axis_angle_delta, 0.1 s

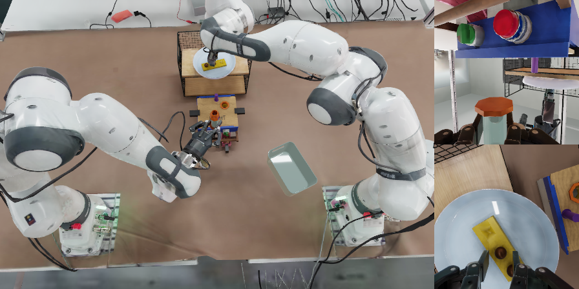R 582 11 199, 3 9 -100, -96 29 0, 32. L 299 12 182, 82 -57 0, 57 82 -1, 27. Camera -185 17 1055, 40 -1 -91, -4 -100 -1

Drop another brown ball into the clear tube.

right position: 0.2 0.0 -1.1; rotation: 0.53 0.36 0.77 0.5; gripper: 3.2
left position: 0.0 0.0 0.0; gripper: 0.0
